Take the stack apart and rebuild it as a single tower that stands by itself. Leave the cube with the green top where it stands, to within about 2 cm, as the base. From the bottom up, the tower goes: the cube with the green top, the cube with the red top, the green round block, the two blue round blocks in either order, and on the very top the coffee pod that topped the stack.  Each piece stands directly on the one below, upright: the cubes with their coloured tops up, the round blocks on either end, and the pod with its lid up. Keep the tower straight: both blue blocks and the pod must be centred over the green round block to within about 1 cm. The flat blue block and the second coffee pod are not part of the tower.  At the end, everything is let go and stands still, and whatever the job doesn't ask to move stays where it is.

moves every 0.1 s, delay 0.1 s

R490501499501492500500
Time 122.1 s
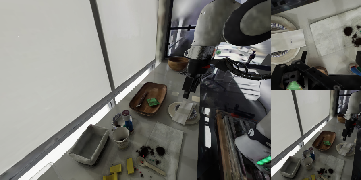C534 R563576342493599486427486433088e665475293

R481503499502484501500
R466504499502479501500
R455505501503477500500
R457505504503480500500
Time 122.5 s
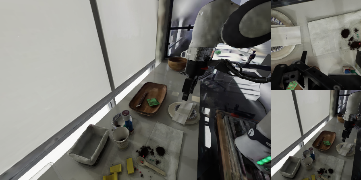C534 R557577340494599486439485422088e661473296

R453506505503481499500
R450507506503480499500
R452505506503481499500
R449506505503480500500
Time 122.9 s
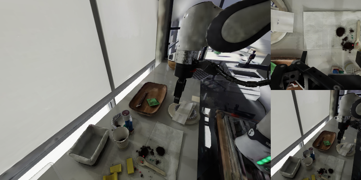C534 R544579339496599487456487411088e649470303

R447506505503480500500
R451506505503481500500
R449506505503481500500
R447506505503480500500
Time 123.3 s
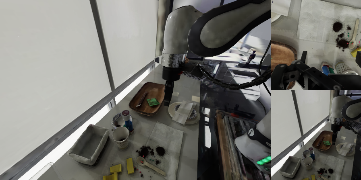C534 R533581339498599488470488405088e638469307

R449505505503481500500
R447505504504480501500
R445506504504479501500
R449505504503481501500
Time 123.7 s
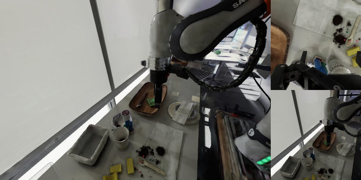C534 R519583338499600491491491401088e625471311

R447505504503481501500
R446506504503480501500
R450505504503481500500
R449506504503479500500
